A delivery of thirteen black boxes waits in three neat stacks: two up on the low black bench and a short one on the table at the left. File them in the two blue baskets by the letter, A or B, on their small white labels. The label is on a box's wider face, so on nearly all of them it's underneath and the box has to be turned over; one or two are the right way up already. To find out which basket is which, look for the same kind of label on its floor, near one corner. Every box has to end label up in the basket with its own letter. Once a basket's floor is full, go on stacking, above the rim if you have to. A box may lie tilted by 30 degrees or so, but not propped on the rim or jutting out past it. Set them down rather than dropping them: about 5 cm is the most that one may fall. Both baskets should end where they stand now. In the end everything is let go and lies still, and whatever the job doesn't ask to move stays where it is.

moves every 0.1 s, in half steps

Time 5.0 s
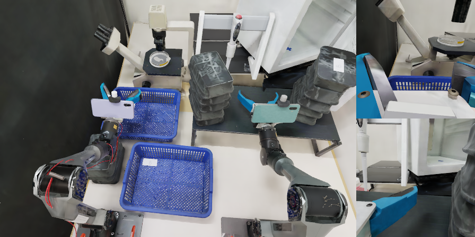C558 R580674391508502600600498492127 L438679401509505599599494491128

R498496490494498489500 L496500493496500501500
R496492479488496477500 L493500485492498500500
R488484455480492455500 L484498468482496502500
R484474437474488438500 L474494452477494503500
R475472420471482427500 L465496438472492503500
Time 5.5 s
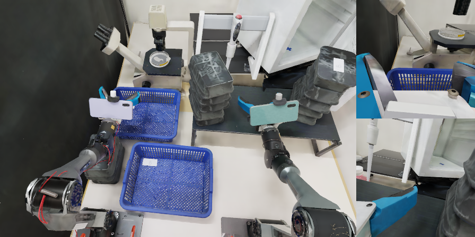C558 R579672384506512599597474498127 L436680395508516598600495493128

R468474410468478424500 L460498430467492502500
R451472407471472427500 L461500423465492502500
R438472406472466428500 L462496418465492502500
R421476406475458434500 L464492414466494503500
R410482406478450439500 L465492410467494502500
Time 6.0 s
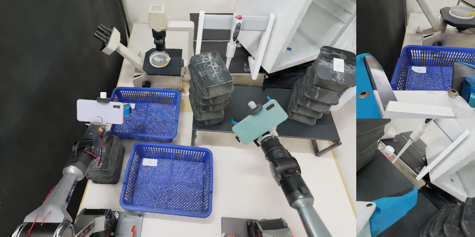C558 R566667365493533594570435528127 L428681379502540592600497499128

R396490409480442446500 L467492406467496502500
R379496409481436454500 L468492401467496502500
R372502411481432459500 L471490396467498502500
R376506412483432461500 L472490391467498499500
R375510414485428461500 L473490387466498500500
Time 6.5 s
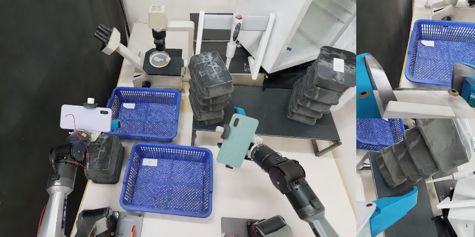C558 R541668347465552578526425561127 L420680358498561579600498504128

R376514415485428461500 L478492386467498502500
R376520415487426462500 L481492388470498502500
R379526418487426462500 L481492391472498503500
R380528416490424462500 L488490415479500502500
R379528415491424463500 L495490436483500500500
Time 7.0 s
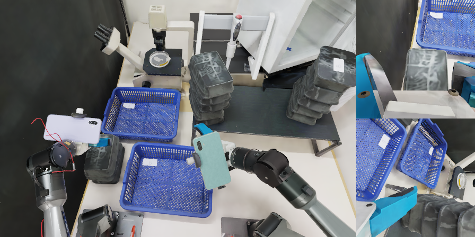C558 R515673330447570548471432568127 L414679337495576565600501507128

R382528415494426466500 L502492466492502500500
R385524415497426469500 L504492484
R407518432498440476500 L503490494
R430512446500452483500 L503490497
R461504468501472490500 L506490500
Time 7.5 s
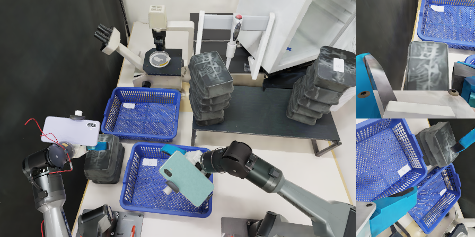C558 R495679316446581522434443548127 L414679334495578562600501506128

R484498485501486496500 L506490500
R494496494 L506492500
R497494497 L506494500
R499494499
R499494499
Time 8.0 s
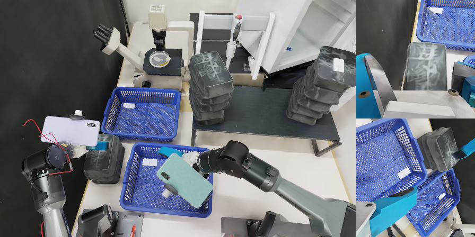C558 R493679315446582521432443546127 L415678334495577563600501506128

R499496499
hold
hold
hold
L511522500496502499500
L521542501493504499500
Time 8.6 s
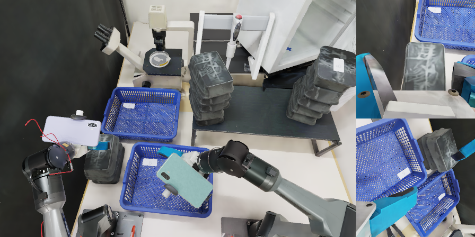C558 R493678315446582520431443545127 L416679334497578563600501504128

L524566501490504499500
L521578501489504500500
L514580503492502500500
L509578506
L501564507499500501500
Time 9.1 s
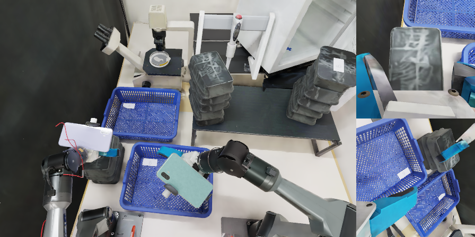C558 R493678315446582520431443545127 L421693334500582558600500501128

L497550506
L496528504
L496516504
L496508501
L496506501
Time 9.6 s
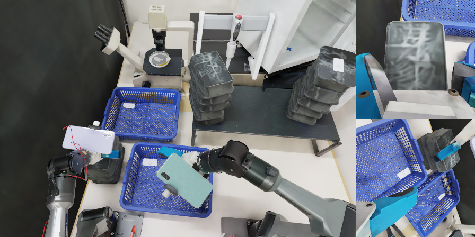C558 R493678315446582520431443545127 L421697334500581558600500501128

L496508501
L496508501
L497506500
L497502500
hold
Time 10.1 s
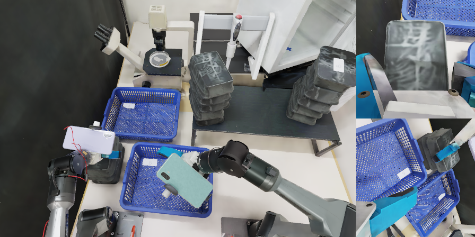C558 R493678315446582520431443545127 L421698334499581558600501501128

hold
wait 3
L500500500500500500460
L500500500500500500460
L500500500500500500466
L500500500500500500485
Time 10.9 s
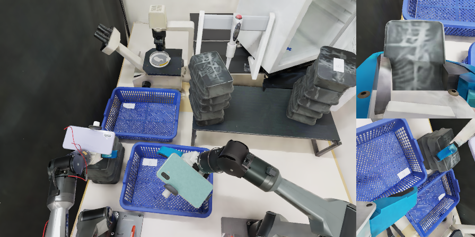C558 R493678315446582520431443545127 L421698334499581558600501501094

L500500500499500499486
L500500500499500499486
hold
hold
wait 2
R504496504492512506500 L500492500
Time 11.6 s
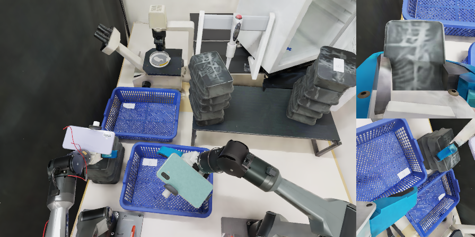C558 R493678315446582520431443545127 L421698334499581558600501501094

R507492510483524514500 L500484500
R513482518468546527500 L513452504503496494490
R517474528457566539500 L524422510506492486490
R520468531448576547500 L554408516508482469490
R519464532444582551500 L579410519509474453490
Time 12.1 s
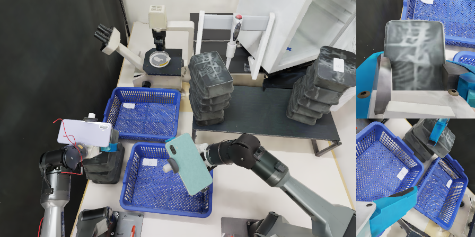C558 R496675318438575521465449579127 L425686336503580560599491506094

R520462534441582554500 L601416520508470441490
R520462534438580554500 L609420517508470435490
R522464535438578554500 L610418519506472433490
R524466535438578557500 L612416517505474432490
R529468539440578559500 L610412519502476432490
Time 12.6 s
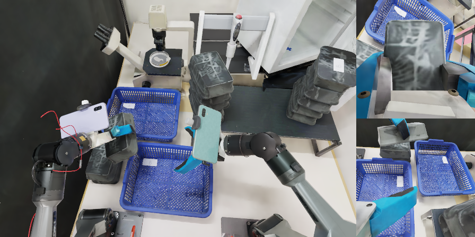C558 R501669325427561530528487595127 L446669340523570567584451522094

R532468542438578560500 L609408520501478434490
R534468545438576563500 L608404522499480432490
R536468546438574566500 L606400523499480432490
R533464546440572570500 L605394524496482429490
R530462546438570571500 L603390526495482428490
